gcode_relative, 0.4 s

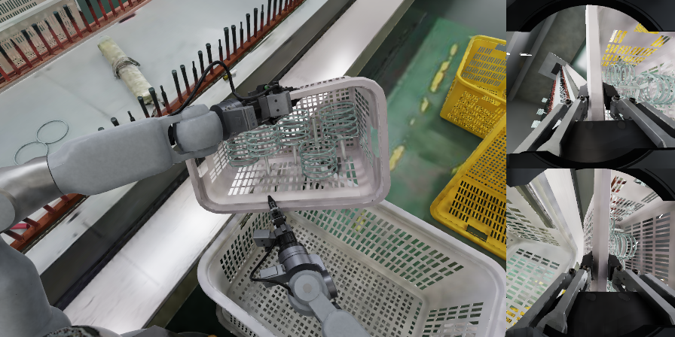R 520 -120 274, 81 51 -30, 14 32 94, 21. L 685 -126 545, 81 -53 -26, -52 -42 -75, 21. Camera 124 -191 1078, 51 16 -84, 31 -95 0

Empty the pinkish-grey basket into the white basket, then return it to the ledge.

T1 G91 G1 X14.3 Y-35.8 Z-7.6 A0.2 B-4.6 C-3.8 S0.0
T2 G91 G1 X-9.0 Y-46.6 Z3.5 A0.5 B-4.6 C-3.6 S0.0
